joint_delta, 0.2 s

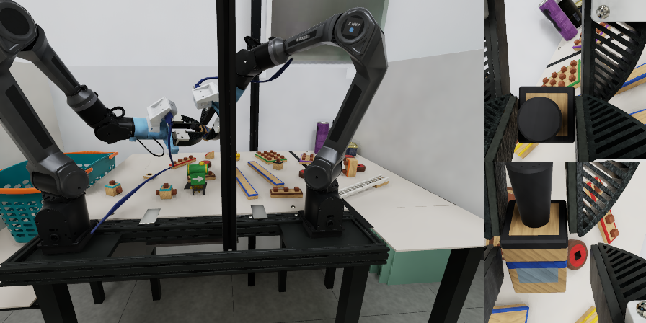R joints 48 75 -56 -3 35 -69, 250 -10 187, 44 48 -75, 72 31 62, 50. L joints -29 74 -16 44 -54 14, 232 18 187, 48 -87 -13, -73 -31 -61, 31. Camera -494 -54 318, 95 -8 -31, -9 -100 0

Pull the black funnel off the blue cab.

R499500511495498509499 L500500500500500500469
